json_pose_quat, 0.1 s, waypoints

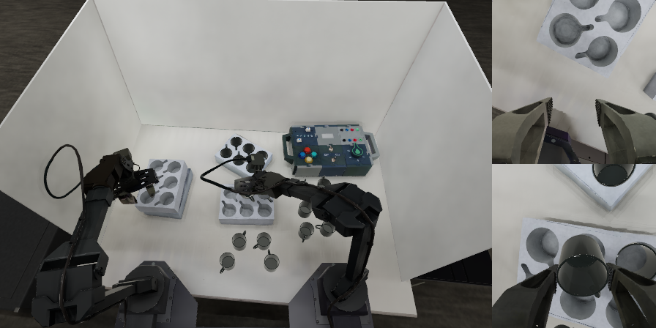R 349 -19 112, 31 27 -91, 11 -96 -25, 48. L 262 323 242, 1 -1 -100, 39 -92 1, 46. Camera -104 -24 1030, 53 2 -85, 0 -100 -2
{"right": {"position": [0.349, -0.019, 0.112], "rotation": [0.132, -0.977, -0.035, -0.164], "gripper": 0.048}, "left": {"position": [0.262, 0.323, 0.242], "rotation": [0.004, 0.980, 0.200, 0.005], "gripper": 0.046}}

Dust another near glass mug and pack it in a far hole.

{"right": {"position": [0.347, -0.021, 0.106], "rotation": [0.108, -0.984, -0.040, -0.134], "gripper": 0.036}, "left": {"position": [0.263, 0.323, 0.243], "rotation": [0.002, 0.980, 0.201, 0.004]}}
